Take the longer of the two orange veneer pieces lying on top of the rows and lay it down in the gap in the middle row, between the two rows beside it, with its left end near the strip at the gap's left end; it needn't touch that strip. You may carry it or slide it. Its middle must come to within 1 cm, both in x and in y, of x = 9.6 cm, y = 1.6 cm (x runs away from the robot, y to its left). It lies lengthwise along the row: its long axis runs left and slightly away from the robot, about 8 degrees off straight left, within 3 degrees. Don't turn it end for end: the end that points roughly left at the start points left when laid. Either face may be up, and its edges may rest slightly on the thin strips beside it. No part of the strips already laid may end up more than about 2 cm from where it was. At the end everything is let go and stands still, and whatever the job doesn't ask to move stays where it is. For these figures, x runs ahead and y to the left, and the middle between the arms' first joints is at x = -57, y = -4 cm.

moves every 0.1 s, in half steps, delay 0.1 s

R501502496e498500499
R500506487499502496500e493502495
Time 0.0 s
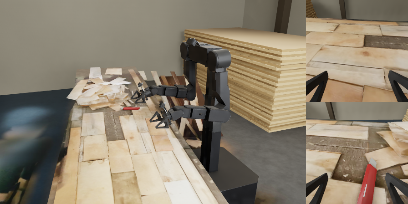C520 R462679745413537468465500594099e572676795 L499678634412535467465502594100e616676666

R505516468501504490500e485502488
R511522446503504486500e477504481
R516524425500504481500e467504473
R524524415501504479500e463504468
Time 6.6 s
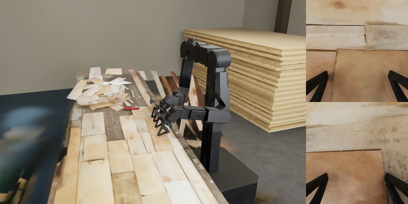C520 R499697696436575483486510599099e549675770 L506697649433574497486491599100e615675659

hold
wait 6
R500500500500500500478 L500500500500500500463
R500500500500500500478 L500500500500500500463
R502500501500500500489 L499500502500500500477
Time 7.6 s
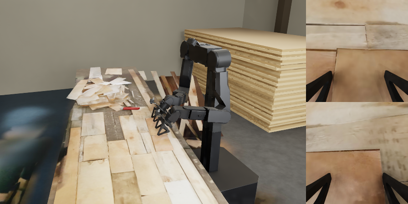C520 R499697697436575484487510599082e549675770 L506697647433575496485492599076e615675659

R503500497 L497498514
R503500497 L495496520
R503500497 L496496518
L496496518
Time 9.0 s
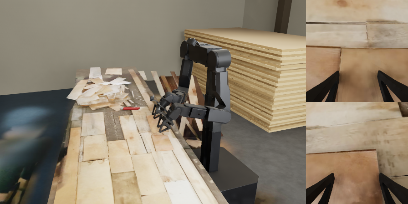C520 R500693699438578487488507599077e547675770 L509693648437578496485492599063e615675658

R497476486494496504500 L483470505501502509500
R494474487494498506500 L483470505501502509500
R495476485494498504500 L484470503499500508500
R497480486495498502500 L488476504500500506500
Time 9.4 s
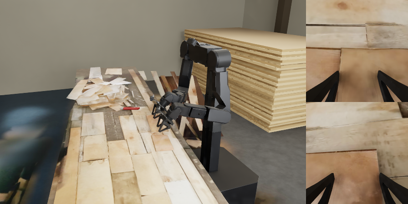C520 R500692699438577487488507599077e547675771 L508692648436577497485492599063e615675658

R498482489495498502500 L490480505500502506500
R498482489495498502500 L490482505500502506500
R500486489 L492486506
R500488489 L492488506
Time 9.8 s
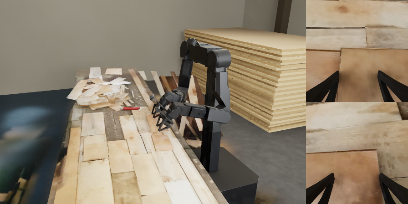C520 R500691699437577486488508599078e546675770 L508691647435576496485492599063e614675658

R500488489 L492488506
R480480484 L473480503
R461474479 L454476498
R424470475497496503500 L422474491501498504500
R403478474 L405484493
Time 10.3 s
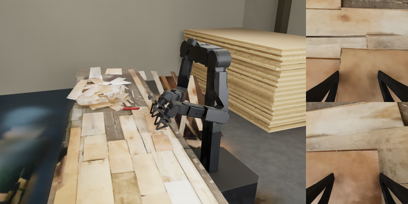C520 R495689696438577483486510598078e542673769 L502687645434575495484493598063e608675656

R391484478 L397494497
R394490477501500503500 L397500497503502499500
R398496476 L402512495501500496500
R399500472500500500500 L402516495
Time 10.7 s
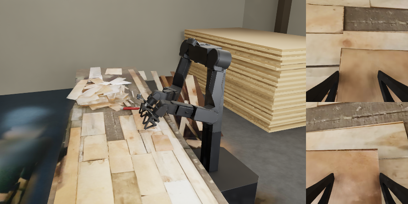C520 R475687692437576482484509598078e530668765 L483685641433574494483492598063e590672653

R400504471e442460466 L403520493503498497500
R401506469500500500500e443458465 L402522490
R398510472502498501500 L402530495
R402518471 L403532493502500494500
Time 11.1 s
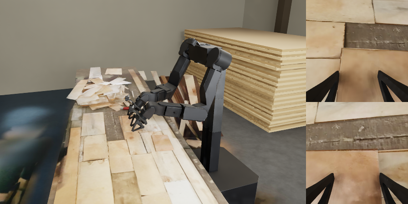C520 R455689687437575481481509598078e519661760 L464686636432573493481492598063e573667650

R410522472501500498500 L410536495502498494500
R418522475 L418536498
R435524479 L436536500502500494500
R450520480499500496500 L448532503502500494500
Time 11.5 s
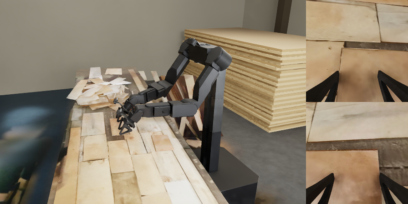C520 R437692683436575480480509598078e511652753 L447690632432573491479492597063e557657648

R470514483e473462473 L466526505502502494500
R483508488e479470482 L478520509502502494500
R491498488 L488510510
R499498491 L493506513
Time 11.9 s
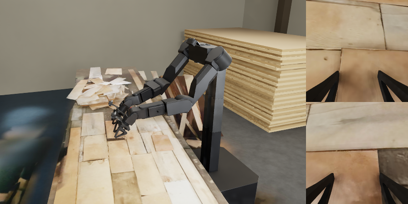C520 R430695682438576481481509598078e507646749 L441694631434575492478491597063e550651647

R504496489 L497500509
R505496487 L495498507
R505496487 L495496507
R505496487 L495496507
R505496487 L495496507
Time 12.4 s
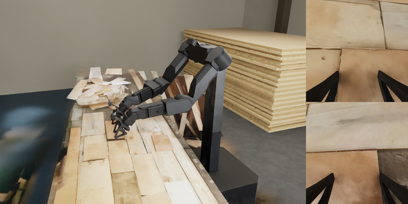C520 R430696683438576481481509598078e506645748 L441695632434575492478492597063e549651647

R505496487 L495496507
R504494489 L495496507
R504494489 L495498509
R502494488 L495498509
R502494488 L497498509
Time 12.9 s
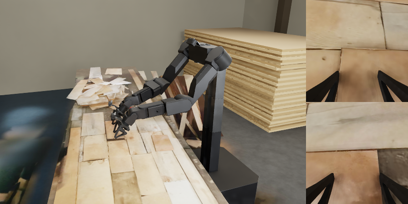C520 R430696682438576481481509598078e506645748 L440695632434575492478492597063e549650647

R504494489 L497500508
R503494491 L497500509
R501498490 L497506509
R500504489 L495514507
R500506489 L495518509
R501506490 L497518509
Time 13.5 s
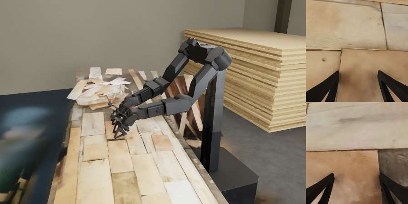C520 R430697682438576481481509598078e506645748 L440696631434574491478492597063e548650647

R501502492 L498512512
R501500492 L498510512
R501498492e492490497 L498506512
R503498492e494492498 L498504512
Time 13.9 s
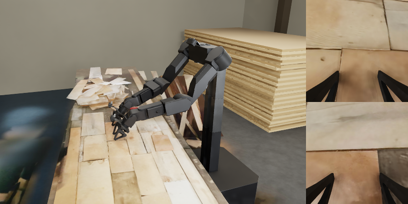C520 R430698682438576481481508598078e506645747 L440697631434575491477492597063e548649647

R502498494 L498502512
R502498494 L497502514
R502498494 L497502514
R501498496 L497502514
R502498494 L498500512
R501498496 L497500514
R501500498500498500522 L498500506500502500536
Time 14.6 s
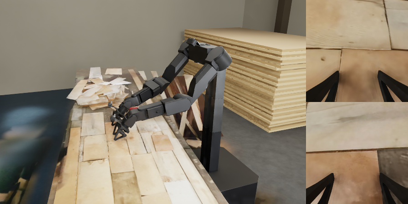C520 R429698681438576481482510598078e506644747 L440698631434575491477492597063e547649647

R501502503500500500522 L501500498500500500537
R497500514502504501513 L504500484500498500522
R490500528 L511498464
R489498532 L514494456
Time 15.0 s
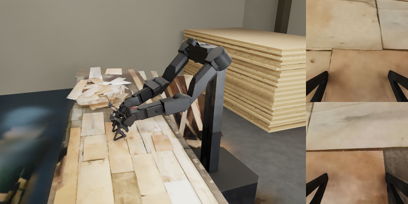C520 R431697679438576479480511597100e506644746 L439697635434575493480491598099e547649648

R486494538 L512486455
R494474540 L521468452498494499500
R501464551e487510559 L526450452497494501500
R515454554e490516571 L540432453498494506500
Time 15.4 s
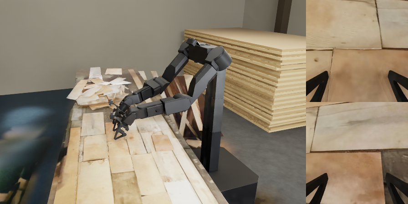C520 R431692678439576478480511597100e506644748 L440696634436577494481491598099e547649647

R526444552 L560436456499492504500
R536450536 L560442462496492505500
R536460530 L552446468495494507500
R517486529 L532462469498494506500
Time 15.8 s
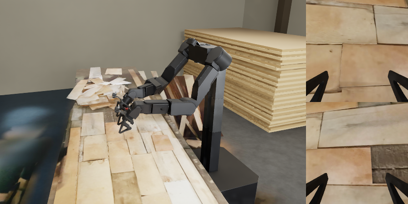C520 R439680684439576479480511597100e504646757 L448683633435576494481491598099e556656647

R499502532 L522484463499494504500
R492514535 L516502461498494499500
R489518536504504499500 L516506461498494499500
R490518535504504499500 L517506464498494499500
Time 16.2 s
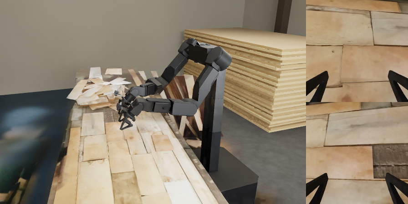C520 R441677683438575477479512597100e504647759 L449679633434574494481491598099e558658647

R489518536504506499500 L517506464498494499500
R494514528 L514506473
R498506512 L506502489
R496500505
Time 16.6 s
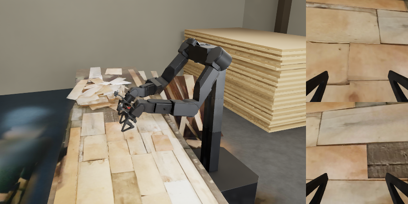C520 R440680687438576480481510598100e504647761 L451680629434575492479492597099e559658646

R497498503
R499500504
hold
hold
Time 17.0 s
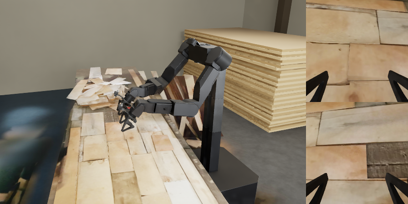C520 R440680687438576480481510598100e504647761 L451680629434575492479492597099e560658646

hold
hold
hold
hold
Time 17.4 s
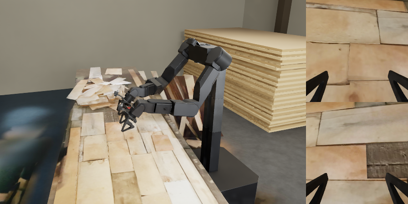C520 R440680687438576480481510598100e504647761 L451680629434575492479492597099e560658645

hold
hold
hold
hold
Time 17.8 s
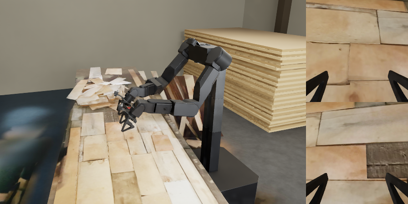C520 R440680687438576480481510598100e504647761 L451680629434575492479492597099e560658645

hold
hold
hold
hold
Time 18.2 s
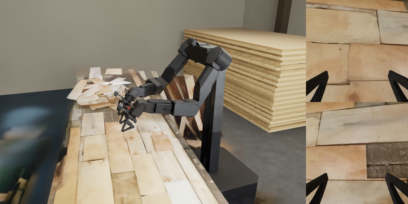C520 R440680687438576480481510598100e504647761 L451680629434575492479492597099e560658645

done
